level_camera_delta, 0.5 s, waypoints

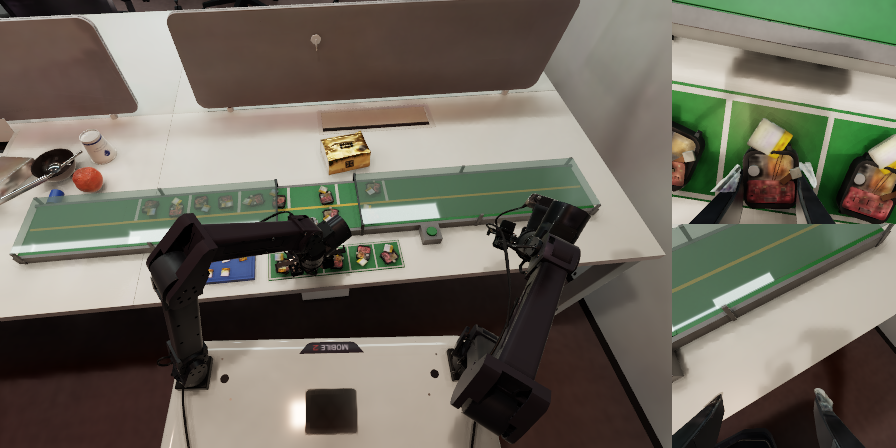R 422 699 404, 27 77 58, 91 0 -41, 57. L -60 848 418, -8 95 29, 96 0 26, 36. Camera 866, 1 84 54, 100 -1 0

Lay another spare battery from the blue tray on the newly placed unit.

R500500500500500500501 L499500501500500500516
